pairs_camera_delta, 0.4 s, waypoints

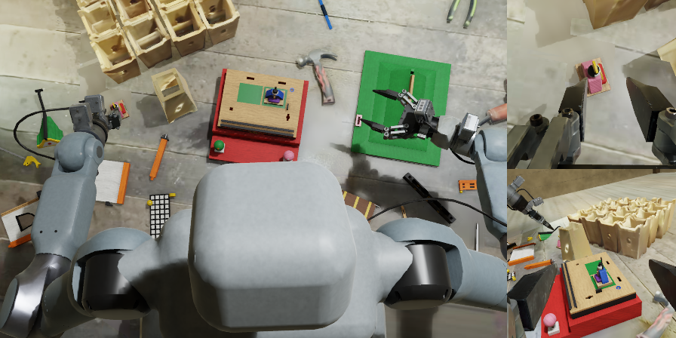R 276 -151 1292, -90 -36 26, 42 -88 24, 80. L -386 -159 1470, 0 -42 91, 99 -12 -5, 34. Camera 1544, 0 -17 -99

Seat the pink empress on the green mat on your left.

R: position x=+0 y=+0 z=+0 grip=-1 | L: position x=+8 y=+7 z=+13 rotation rx=-4.1 ry=-4.2 rz=-13.8 grip=+1
